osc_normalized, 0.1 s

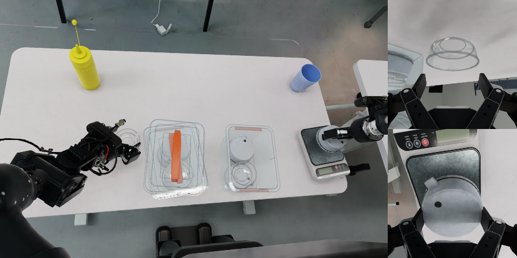R 379 -436 113, 17 -1 -99, 0 100 -1, 80. L 408 255 56, 54 -46 -70, 65 76 -1, 87. Camera 138 200 851, 34 -18 -92, -7 -98 17

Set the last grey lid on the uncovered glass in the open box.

[-0.041, 0.122, 0.072, 0.004, 0.004, 0.005, -0.68, 0.000, 0.000, 0.000, 0.000, 0.000, 0.000, -1.00]
